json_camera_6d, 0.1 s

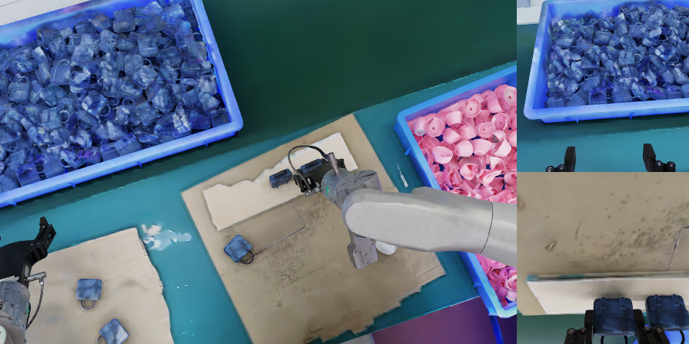R 100 -3 1088, -19 -18 96, -91 40 -11, 40. L -377 96 949, -21 -56 80, 96 -26 7, 70. Camera 1098, 0 -27 -96
{"right": {"position": [0.100, -0.003, 1.088], "rotation": [0.362, 0.900, 0.243, -0.912, 0.397, -0.109], "gripper": 0.040}, "left": {"position": [-0.377, 0.096, 0.949], "rotation": [-0.175, -0.788, -0.590, 0.962, -0.263, 0.066], "gripper": 0.070}}

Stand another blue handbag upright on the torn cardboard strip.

{"right": {"position": [0.100, -0.003, 1.094], "rotation": [0.364, 0.901, 0.236, -0.912, 0.396, -0.109], "gripper": 0.030}, "left": {"position": [-0.377, 0.096, 0.949], "rotation": [-0.174, -0.788, -0.590, 0.963, -0.262, 0.067], "gripper": 0.070}}
